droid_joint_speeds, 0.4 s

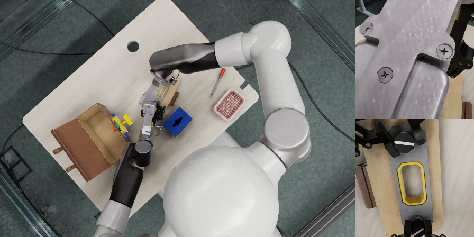R joints 63 34 -98 -81 -1 36 56, 393 -153 43, 1 0 -100, 97 24 1, 18. L joints -22 28 75 -87 -39 18 11, 350 -48 35, 48 -60 -64, -77 -63 1, 21. Camera 182 -22 1421, 5 -4 -100, -67 -74 0

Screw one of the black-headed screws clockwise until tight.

[-0.27, -0.01, 0.40, 0.01, 0.30, 0.73, -0.27, 0.53, 0.00, 0.00, 0.00, 0.00, 0.00, 0.00, 0.00, 0.70]
